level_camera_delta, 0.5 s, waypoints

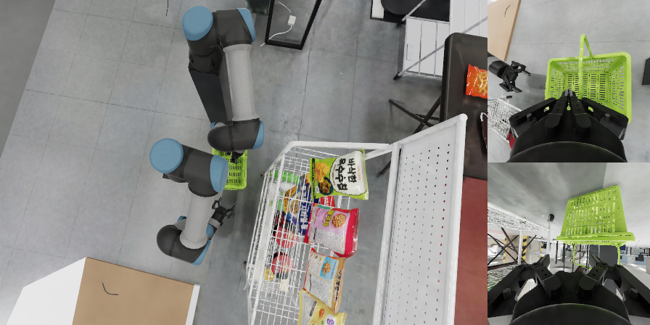R -109 1643 7, 49 27 83, -87 6 49, 85. L -75 1540 272, -32 89 -31, -2 32 95, 1. Camera 1875, 0 99 16, 100 0 0

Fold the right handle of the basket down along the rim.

R500501499500500500501 L500495530501501500554
